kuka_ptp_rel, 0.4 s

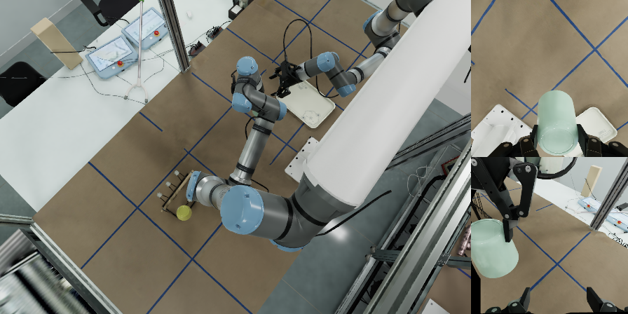R joints 22 -70 121 -65 76 27, 429 -93 263, 57 40 -72, 68 -72 13, 88. L joints -41 -142 -106 -65 -132 -107, 398 36 309, -19 -18 -97, 69 -72 0, 60. Camera 102 594 1463, 18 -23 -96, -78 -63 0

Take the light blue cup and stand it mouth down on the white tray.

R: PTP_REL {A1 -5.05, A2 3.03, A3 0.30, A4 2.16, A5 -4.52, A6 1.71}
L: GRIP(19.0)
